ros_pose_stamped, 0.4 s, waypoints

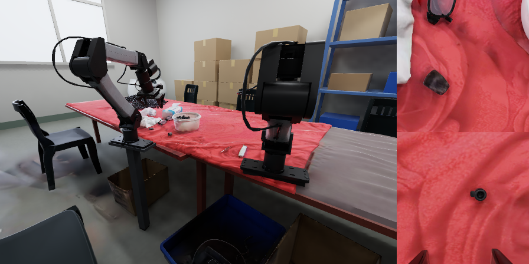R 131 -302 131, 37 0 -93, -3 -100 -1, 37. L 205 320 153, 40 5 -92, 9 -100 -1, 96. Camera -543 -280 331, 86 38 -34, 41 -91 -1
right_pose: {position: {x: 0.1310, y: -0.3022, z: 0.1309}, orientation: {x: -0.982, y: 0.017, z: -0.187, w: 0.002}}
right_gripper: {position: 0.0368}
left_pose: {position: {x: 0.2051, y: 0.3196, z: 0.1527}, orientation: {x: -0.978, y: -0.043, z: -0.203, w: 0.015}}
left_gripper: {position: 0.0960}

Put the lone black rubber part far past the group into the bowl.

right_pose: {position: {x: 0.1302, y: -0.3032, z: 0.1282}, orientation: {x: -0.982, y: 0.020, z: -0.188, w: -0.003}}
right_gripper: {position: 0.0367}
left_pose: {position: {x: 0.1998, y: 0.3169, z: 0.1550}, orientation: {x: -0.978, y: -0.037, z: -0.203, w: 0.010}}
left_gripper: {position: 0.0964}
